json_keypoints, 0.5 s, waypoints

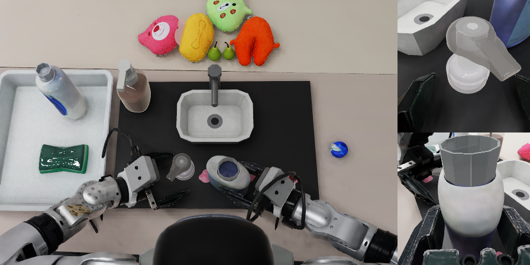R 187 -20 81, 44 86 -26, 89 -46 -2, 45. L 204 84 31, 38 -83 -41, -91 -42 1, 72. Camera 3 3 849, 33 4 -94, 2 -100 -4
{"right": {"points": [134.0, -123.2, 112.5, 158.1, -5.2, 81.9, 215.7, -35.1, 80.8]}, "left": {"points": [159.0, 184.1, 79.8, 162.3, 65.1, 31.2, 246.2, 103.5, 30.5]}}

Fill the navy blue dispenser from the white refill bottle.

{"right": {"points": [135.1, -121.5, 116.2, 166.8, -6.5, 88.8, 209.5, -28.3, 88.6]}, "left": {"points": [114.9, 219.7, 108.5, 154.1, 96.5, 93.8, 230.3, 161.9, 92.3]}}
